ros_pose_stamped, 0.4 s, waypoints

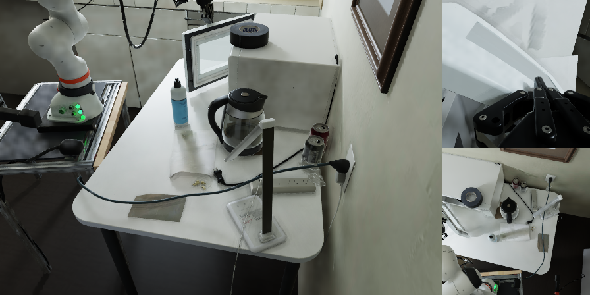R 557 297 280, 23 10 -97, 27 95 17, 0. Camera 497 -1176 795, 5 76 -64, 100 -7 0
pose: {position: {x: 0.5572, y: 0.2969, z: 0.2805}, orientation: {x: 0.147, y: 0.981, z: 0.069, w: 0.105}}
gripper: {position: 0.0000}

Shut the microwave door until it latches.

pose: {position: {x: 0.6284, y: 0.2357, z: 0.2773}, orientation: {x: 0.143, y: 0.981, z: 0.071, w: 0.111}}
